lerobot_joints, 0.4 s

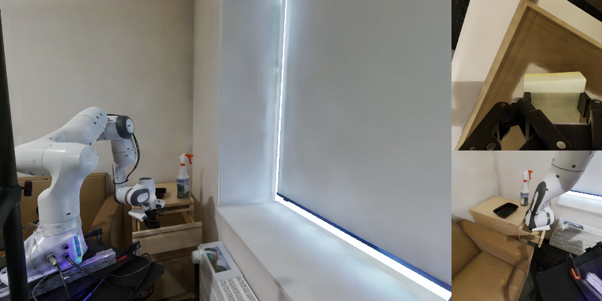R joints 27 59 -7 -113 25 176 10, 536 133 -133, 10 -5 -99, 23 97 -2, 58. Camera -379 -821 531, 88 46 -12, 47 -88 2
{"j1.pos": 26.8, "j2.pos": 58.8, "j3.pos": -6.9, "j4.pos": -113.4, "j5.pos": 25.3, "j6.pos": 175.8, "j7.pos": 9.6, "grip.pos": 65}

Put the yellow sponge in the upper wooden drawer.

{"j1.pos": 24.8, "j2.pos": 64.0, "j3.pos": -4.9, "j4.pos": -109.2, "j5.pos": 25.1, "j6.pos": 179.3, "j7.pos": 8.5, "grip.pos": 20}
